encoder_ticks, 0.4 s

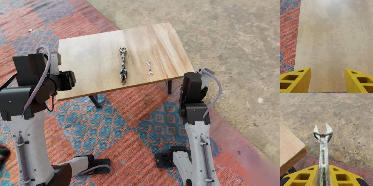R joints -5 56 61 -36 29 21, 292 -327 296, 70 -54 -47, -64 -76 -7, 11. L joints 0 78 112 -78 -2 -2, 310 227 392, 71 5 -70, 6 -100 0, 40. Camera -39 -49 876, 46 -2 -89, -9 -100 -2
1987,2688,2737,1634,2378,2289,11,2052,2937,3321,1159,2023,2023,40

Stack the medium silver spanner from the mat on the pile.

2193,2874,3054,1482,2404,2333,0,2080,2912,3287,1157,2052,2052,40
